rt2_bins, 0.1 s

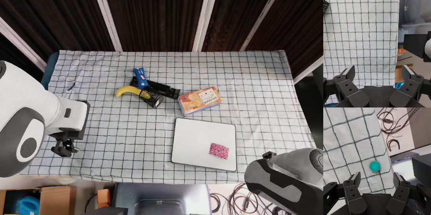R 288 -414 66, 1 -1 -100, -97 25 -1, 62. L 331 249 313, 0 -1 -100, -100 -2 0, 85. Camera 203 -23 857, 40 4 -92, 7 -100 -1

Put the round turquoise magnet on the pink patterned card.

0 129 127 124 128 128 128 70 128 128 128 128 128 128 0
